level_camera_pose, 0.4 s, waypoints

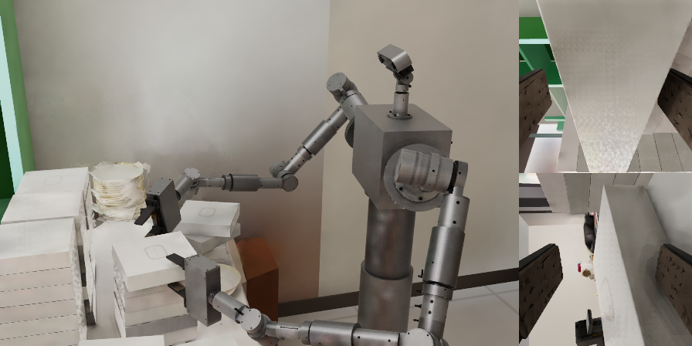R -323 713 1480, -37 24 -90, 10 97 22, 63. L -217 746 1315, -68 0 73, 0 100 0, 72. Base. Camera 990, 0 34 94, 100 0 0
R419678620463524410510597522063 L446686579432500573500600500072 B500500500

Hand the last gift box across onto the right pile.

R420679618464524410509597522062 L445687579432501573500600499029
